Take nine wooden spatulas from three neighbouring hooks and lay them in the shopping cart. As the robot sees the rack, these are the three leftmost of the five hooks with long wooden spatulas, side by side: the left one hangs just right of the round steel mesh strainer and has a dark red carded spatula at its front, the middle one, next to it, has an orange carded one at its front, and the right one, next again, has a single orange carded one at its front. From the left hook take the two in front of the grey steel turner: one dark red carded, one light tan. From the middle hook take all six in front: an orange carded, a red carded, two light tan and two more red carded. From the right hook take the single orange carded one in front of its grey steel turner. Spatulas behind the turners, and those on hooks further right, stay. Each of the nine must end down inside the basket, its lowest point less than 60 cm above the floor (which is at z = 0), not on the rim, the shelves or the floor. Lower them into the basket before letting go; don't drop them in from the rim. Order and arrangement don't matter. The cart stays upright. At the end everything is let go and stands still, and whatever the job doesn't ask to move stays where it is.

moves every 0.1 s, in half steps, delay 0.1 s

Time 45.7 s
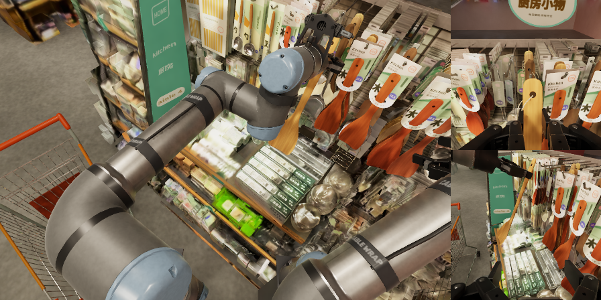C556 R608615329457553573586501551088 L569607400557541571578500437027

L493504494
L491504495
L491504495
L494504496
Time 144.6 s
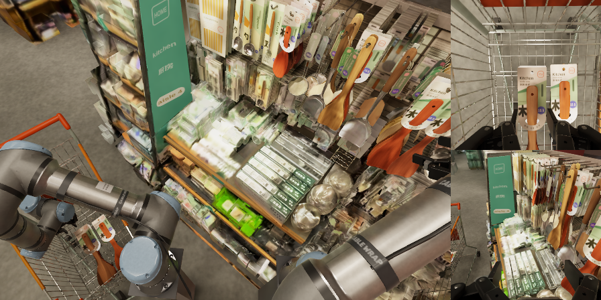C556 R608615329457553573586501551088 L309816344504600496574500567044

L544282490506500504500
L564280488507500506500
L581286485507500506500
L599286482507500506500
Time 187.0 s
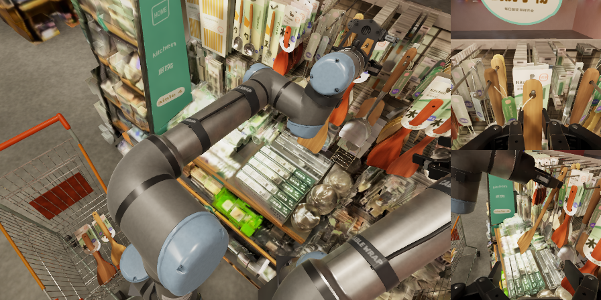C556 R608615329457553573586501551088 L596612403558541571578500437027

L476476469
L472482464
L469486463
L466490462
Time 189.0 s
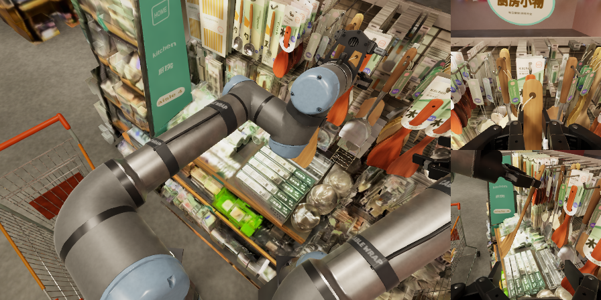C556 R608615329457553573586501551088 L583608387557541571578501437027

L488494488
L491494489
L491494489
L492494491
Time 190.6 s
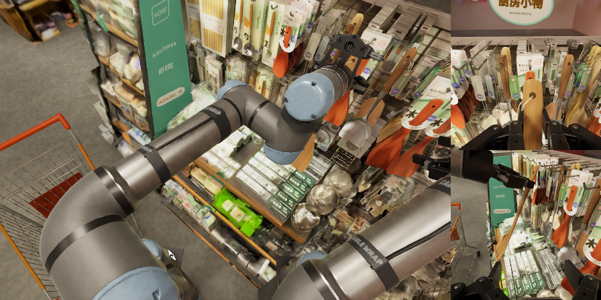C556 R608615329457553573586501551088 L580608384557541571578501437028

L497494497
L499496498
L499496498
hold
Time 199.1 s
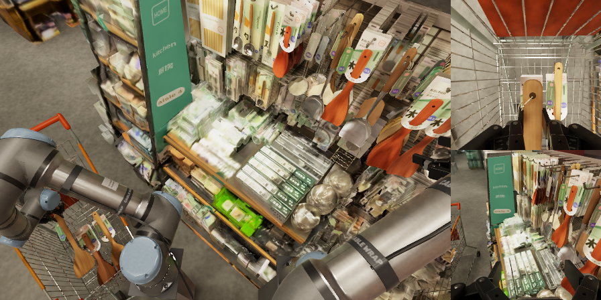C556 R608615329457553573586501551088 L301803351504600496574500567027

L509766505497500497490
L512710503
L523698499497500497490
L527668497
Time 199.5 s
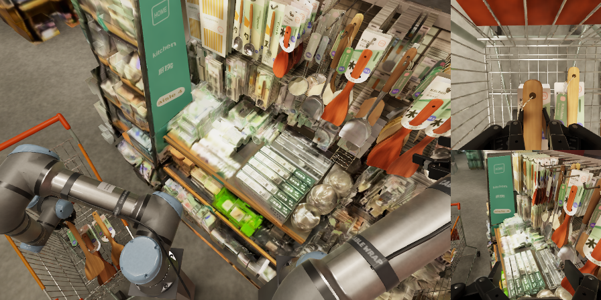C556 R608615329457553573586501551088 L301829352505600495574500567027

L524634496
L519594498
L513556499
L506530499
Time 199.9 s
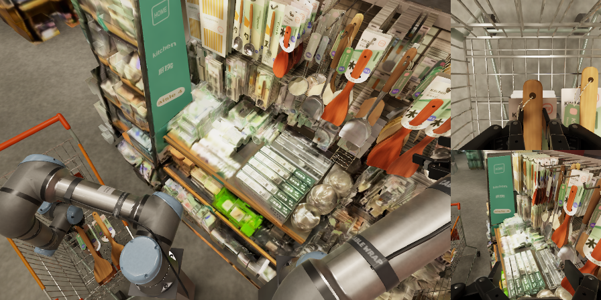C556 R608615329457553573586501551088 L304849352506600494574500567027

L504514500
L503506501
hold
hold
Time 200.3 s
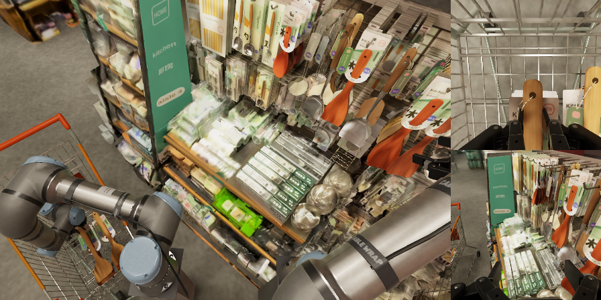C556 R608615329457553573586501551088 L305851352506600494574500567028

hold
hold
L500500500499500498516
L500500500499500498516
L500500500499500498516
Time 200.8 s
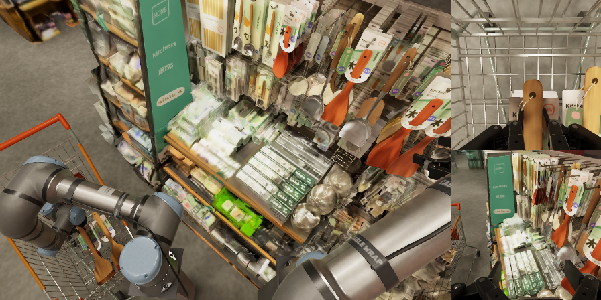C556 R608615329457553573586501551088 L305852352506600494574500567027

L500500500500500500516
L500500500500500500512
hold
hold
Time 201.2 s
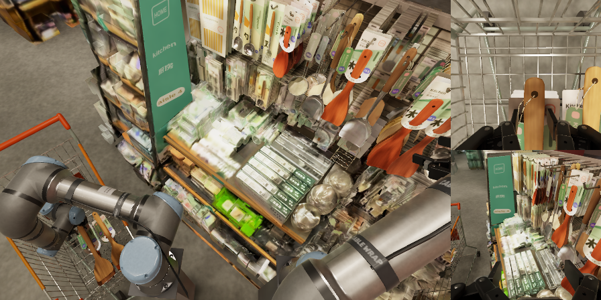C556 R608615329457553573586501551088 L305852352506600494574500567043

hold
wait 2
L497490499
L493458499
L486410497501500502500
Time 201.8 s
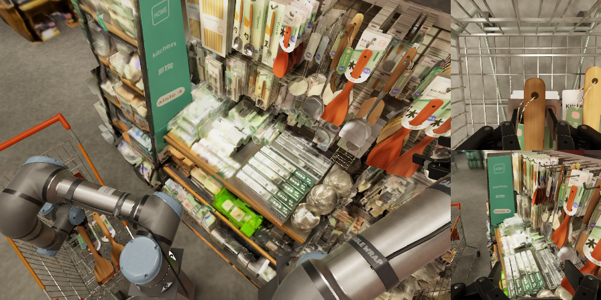C556 R608615329457553573586501551088 L305852352506600494574500567043

L480350498503500503500
L482292493504500505500
L493244488507500506500
L497290488506500504500
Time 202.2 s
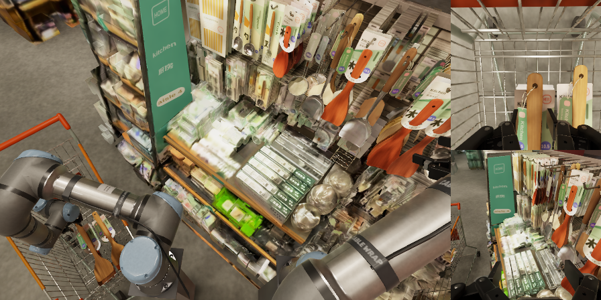C556 R608615329457553573586501551088 L303836352505600495574500567043

L516266482506500504500
L537250475507500506500
L534298479504500505500
L558278473505500507500
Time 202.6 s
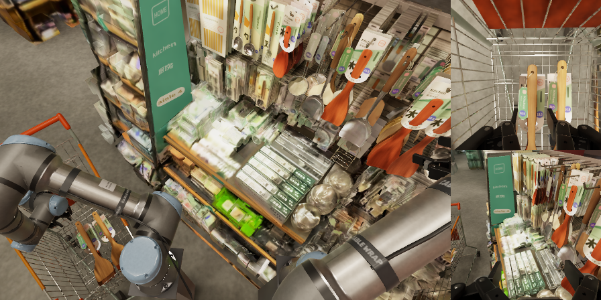C556 R608615329457553573586501551088 L304808350503600497574499567043

L580272468507500506500
L605262462507500506500
L591312468506500504500
L603324467504500505500
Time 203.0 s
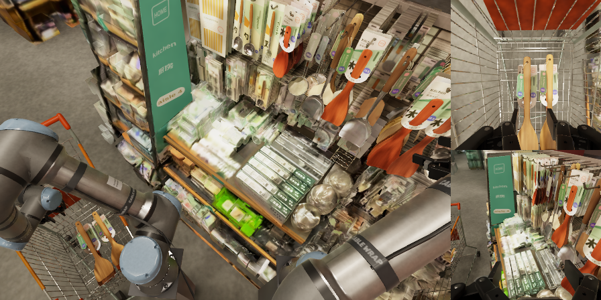C556 R608615329457553573586501551088 L313781346501600499574500567043

L610346466504500505500
L614358467504500505500
L607380470504500505500
L586410477
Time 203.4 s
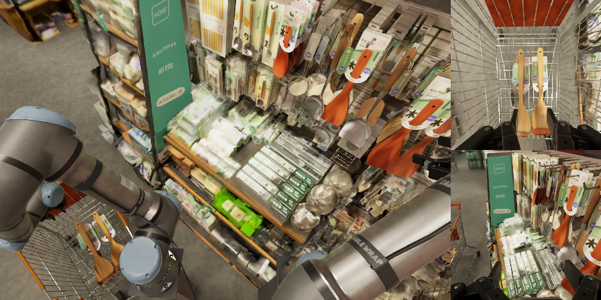C556 R608615329457553573586501551088 L326761343499600501574500567043

L558442484
L535468491
L517482495
L507492497
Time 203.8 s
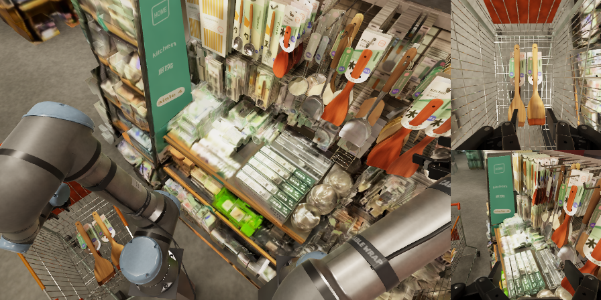C556 R608615329457553573586501551088 L334753341498600502574500567043

L504496498
hold
hold
hold
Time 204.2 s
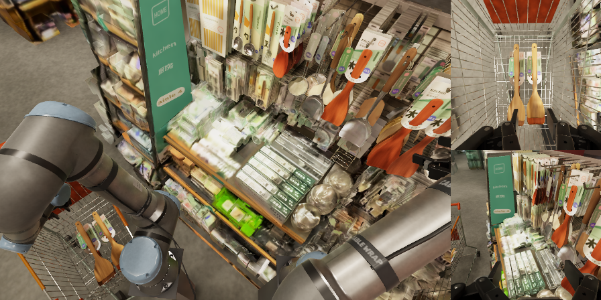C556 R608615329457553573586501551088 L335752340498600502574500567043

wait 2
L498498505
L498494520502504504500
L496486547501508508500
L496476582504514514500
L498464618504520520500
L506452656506526525500
L519438694509530531500
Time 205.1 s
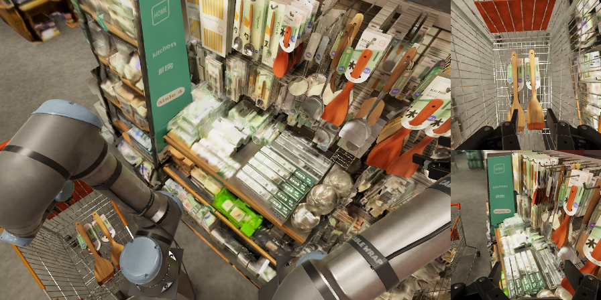C556 R608615329457553573586501551088 L334750349493600504578503563043

L539424729513536536500
L564410764519542540500
L560426712517534530500
L588416732522536532500
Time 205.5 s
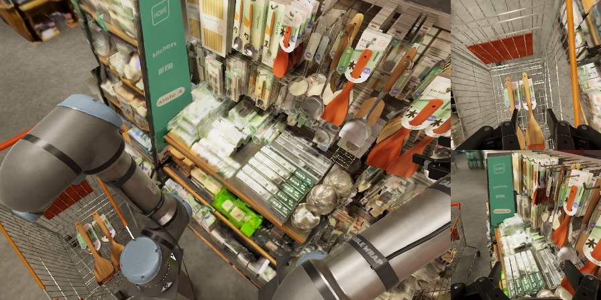C556 R608615329457553573586501551088 L338742374481598510585511552043

L622402752527540532500
L607418705522532526500
L649400732529538527500
L618424671522528521500
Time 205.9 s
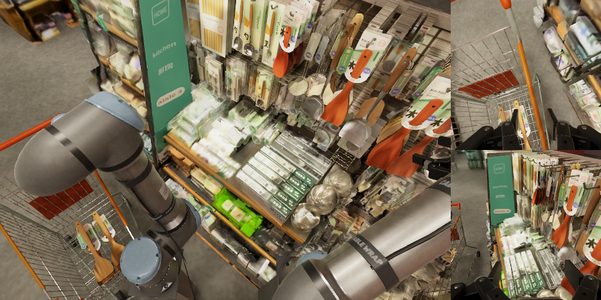C556 R608615329457553573586501551088 L349732401471593523590518540043

L669402702529536522500
L635424654524528516500
L697396688532536519500
L658418641525528513500
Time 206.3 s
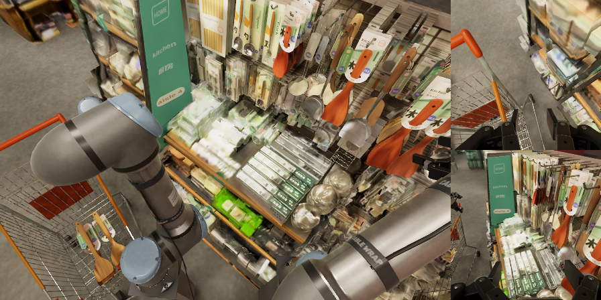C556 R608615329457553573586501551088 L366722424467587537593523530043

L727390671537538515500
L682414627528530510500
L756384648539538510500
L703410609529530507500
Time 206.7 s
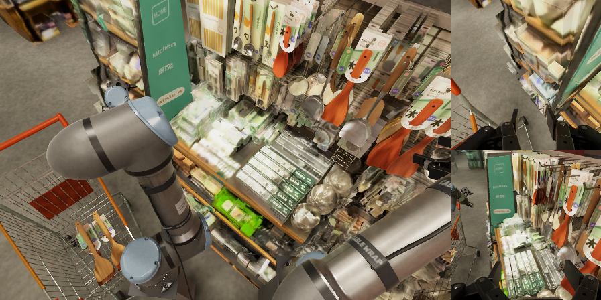C556 R608615329457553573586501551088 L389710442469580552595525519043

L782380621540540507500
L722406588530530505500
L801376589540540502500
L735402561532530499500
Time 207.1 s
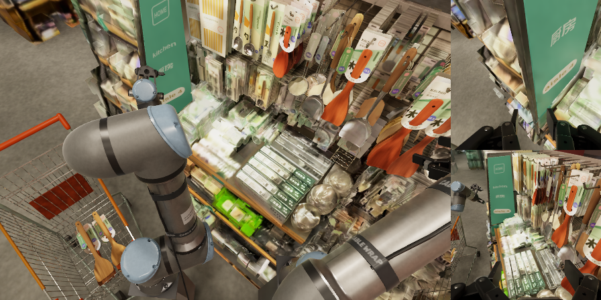C556 R608615329457553573586501551088 L418698456475570566596526509043

L811372552540540496500
L743400534531532496500
L817372515540540492500
L745400504529532492500
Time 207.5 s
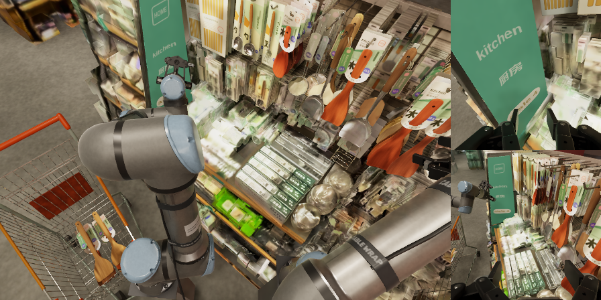C556 R608615329457553573586501551088 L450685463486560579597524499043

L815372479538540486500
L742400477528532490500
L805374446536540483500
L733402451527532486500
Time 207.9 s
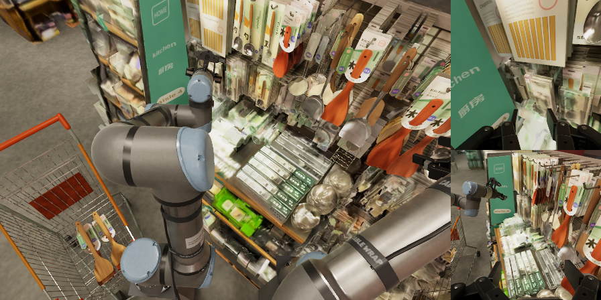C556 R608615329457553573586501551088 L484672463501549587597521487043

L790378416533540481500
L721406428524530485500
L768382390530538479500
L703410409521530482500
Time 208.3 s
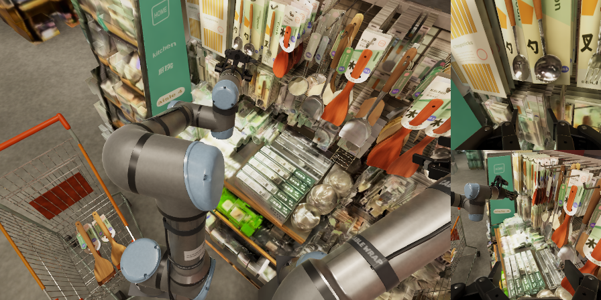C556 R608615329457553573586501551088 L515659455517537591595518475043

L743388371525536476500
L684414396518528481500
L717396360523534477500
L662422390516526482500
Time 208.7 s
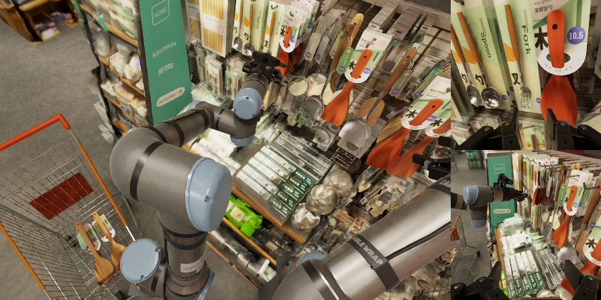C556 R608615329457553573586501551088 L541647442532526591592513464043

L686406356518532477500
L694398328520536474500
L657416357517530478500
L658412339516532476500
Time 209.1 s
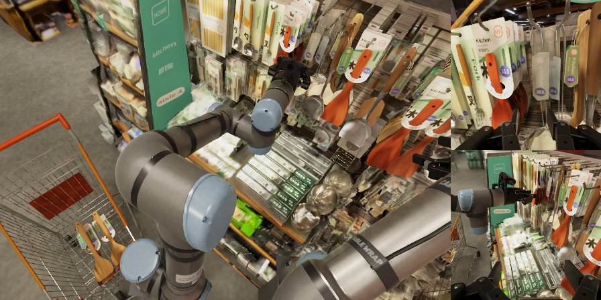C556 R608615329457553573586501551088 L563636426545516588588508453043

L644414339514530477500
L633418342512530477500
L613428356510526478500
L585444388508520483500
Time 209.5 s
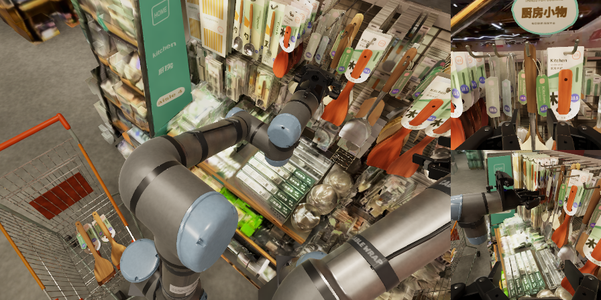C556 R608615329457553573586501551088 L581626407557506582582503442043

L555462425506514489500
L531478454503508492500
L516488476
L510494487
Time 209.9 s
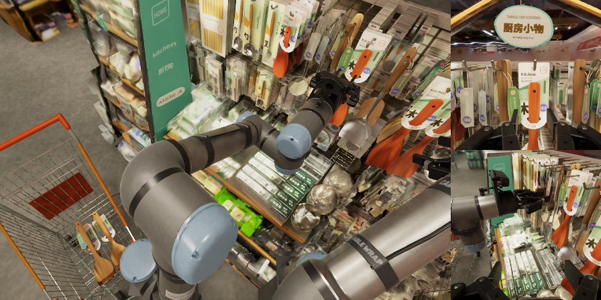C556 R608615329457553573586501551088 L589621397563501578578500437043

L506496493
L505498496
L503498497
hold
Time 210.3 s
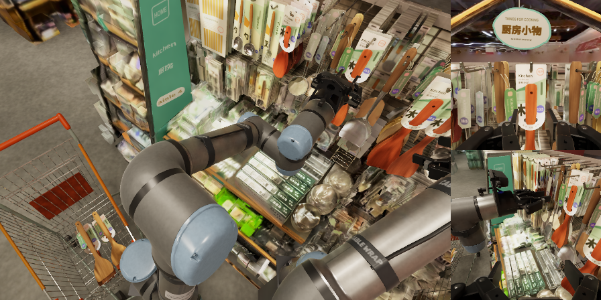C556 R608615329457553573586501551088 L590620396563500577577500437043

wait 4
L512500517
L541496550501496502500
L577494593501492502500
L605496629501490502500
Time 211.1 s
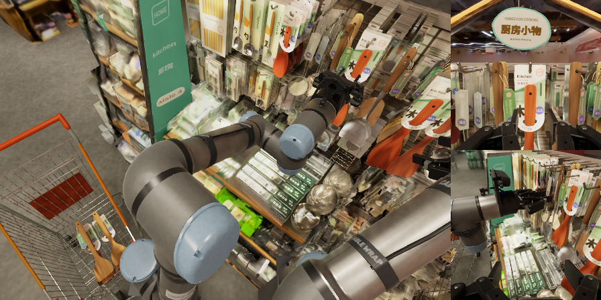C556 R608615329457553573586501551088 L592620398563500578578500437043

L617500642503488501500
L603504624502490499500
L574506588502492499500
L546506552
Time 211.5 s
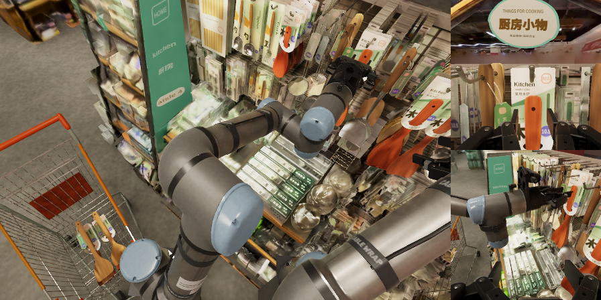C556 R608615329457553573586501551088 L604620413560499580580500440043

L524504527
L512502512
L505500507
hold
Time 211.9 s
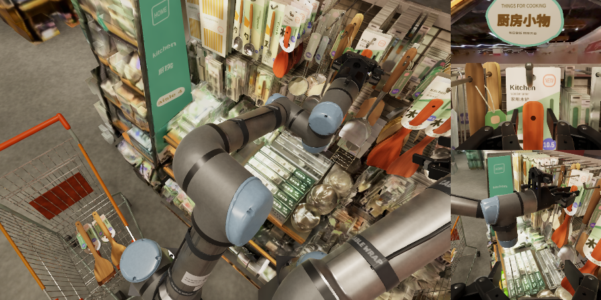C556 R608615329457553573586501551088 L608620418558499581581500442043

hold
hold
hold
hold
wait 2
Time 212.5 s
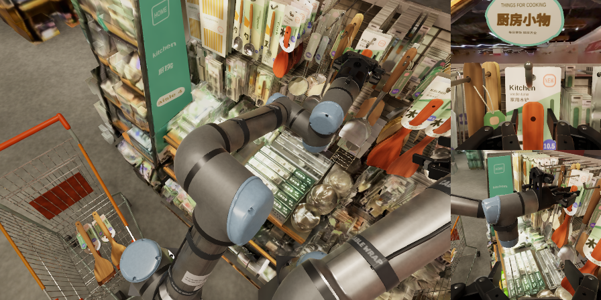C556 R608615329457553573586501551088 L609621418558499581581500442043

hold
hold
hold
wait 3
L500500500500500500460
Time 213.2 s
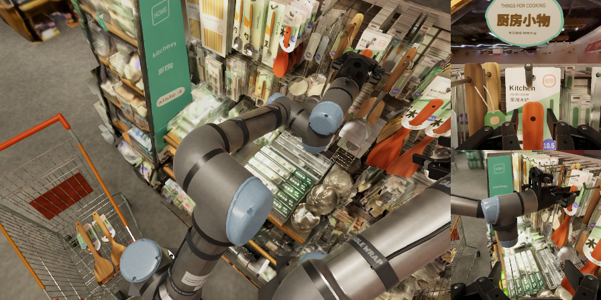C556 R608615329457553573586501551088 L608620418558499581581500442043

L500502500500500500460
L500502500500500500460
hold
L500502500500500500470
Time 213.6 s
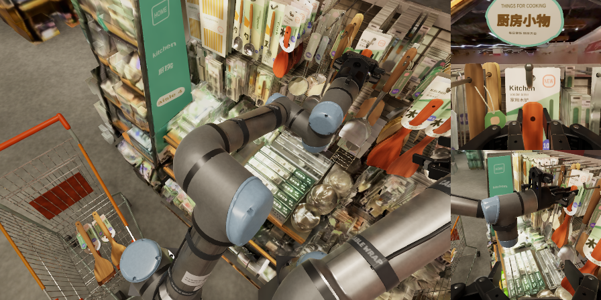C556 R608615329457553573586501551088 L608620418558499581581500442030

L500502500498500501470
L500502500498500501470
hold
hold
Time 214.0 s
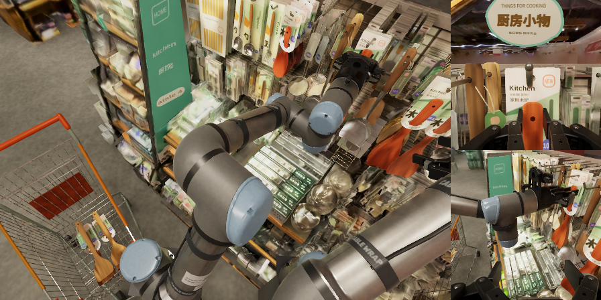C556 R608615329457553573586501551088 L608620418558499581581500442030

hold
hold
L495496493497500503490
L489490485495502504490
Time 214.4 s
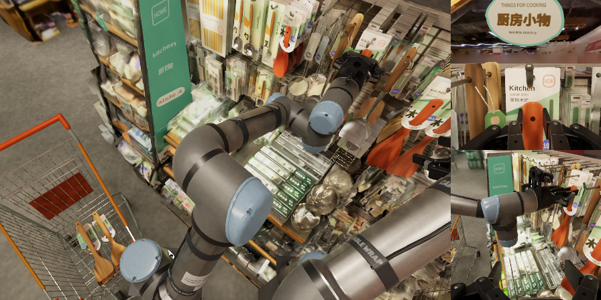C556 R608615329457553573586501551088 L608620418558500581581500442030

L482490477493502505490
L476492469493502505490
L478492474495500504490
L475492472495500504490
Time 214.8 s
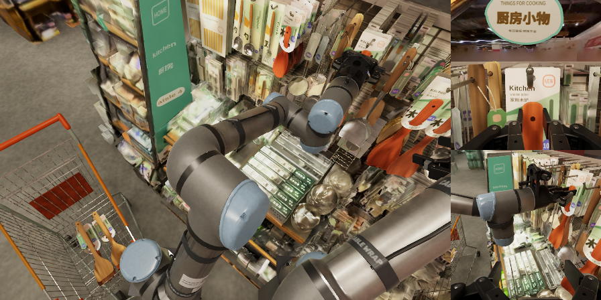C556 R608615329457553573586501551088 L607620416559503581581500441030

L474494470
L480494474
L479494472495502504490
L478494468493502505490
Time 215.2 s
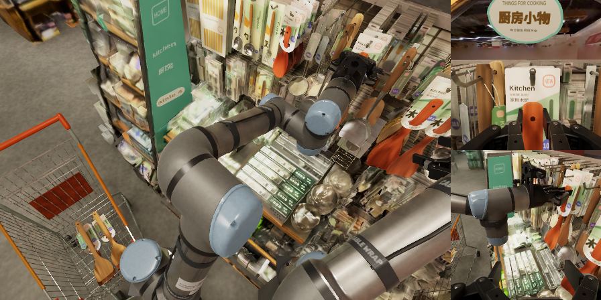C556 R608615329457553573586501551088 L603620413558506581581501441030

L478494468489502509490
L477492466484502513490
L478492468479502518490
L478492468478502520490
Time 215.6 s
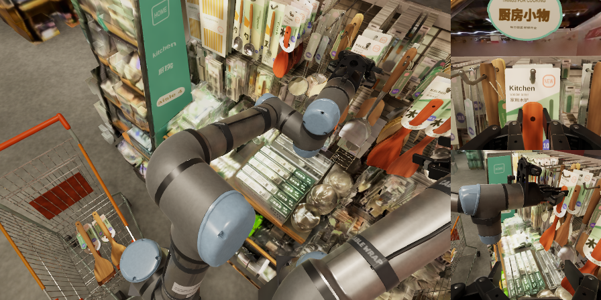C556 R608615329457553573586501551088 L601620410559512580581501441030

L478492468476502521490
L478492468476502521490
L479492470476502521490
L479490470476502519490
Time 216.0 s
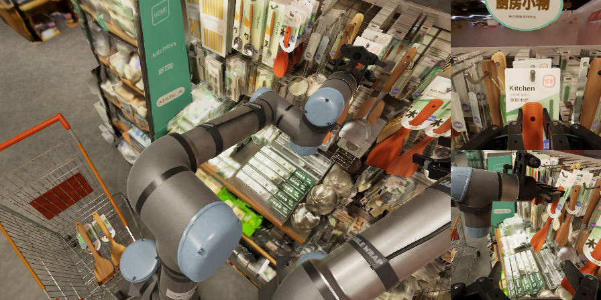C556 R608615329457553573586501551088 L598619406557525578580502440030

L479484472479502518490
L481480476482502514490
L482474477487502510490
L483472481491502508490
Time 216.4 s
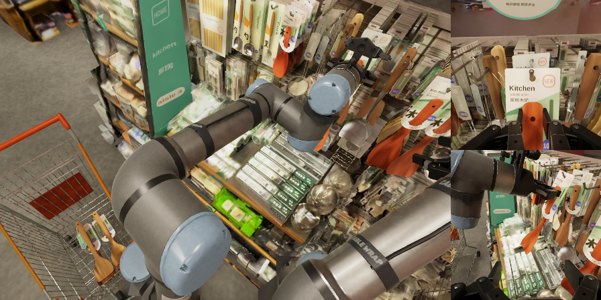C556 R608615329457553573586501551088 L596619403556537575580503439030

L483470481495500504490
L484470483
L482472477
L477476473
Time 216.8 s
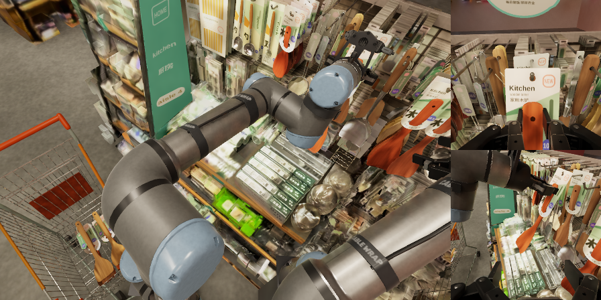C556 R608615329457553573586501551088 L593616401555541573579503439030

L475480467
L473486462
L479490470
L478492468
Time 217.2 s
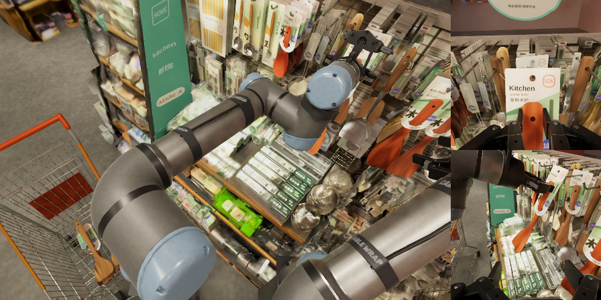C556 R608615329457553573586501551088 L590614397554541573579503439030

L478494468
L482494473
L481494471
L479494470
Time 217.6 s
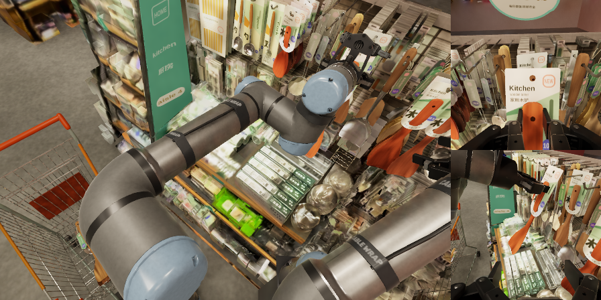C556 R608615329457553573586501551088 L588614394554541573579503439030

L483494475
L482494473
L482494473
L482494473
